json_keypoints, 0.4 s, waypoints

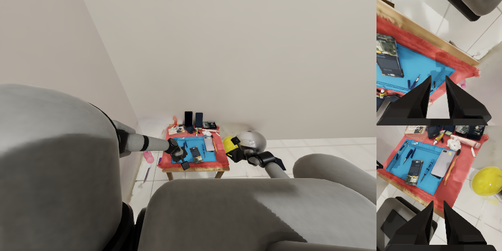R 435 -214 127, 50 43 -75, 48 -86 -17, 21. L 430 128 72, 13 7 -99, -50 86 0, 30. Base. Camera 64 61 771, 71 0 -71, 0 -100 0
{"right": {"points": [375.2, -266.4, 217.0, 424.6, -196.7, 130.3, 444.6, -232.2, 123.1]}, "left": {"points": [414.8, 119.2, 190.3, 417.6, 149.5, 71.5, 442.9, 106.1, 71.6]}, "base": [0.0, 0.0, 0.000]}

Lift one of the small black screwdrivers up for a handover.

{"right": {"points": [375.2, -266.4, 217.0, 424.6, -196.8, 130.2, 444.5, -232.2, 123.0]}, "left": {"points": [415.0, 119.3, 190.3, 417.8, 149.3, 71.5, 442.7, 106.3, 71.6]}, "base": [19.7, 4.0, 0.004]}
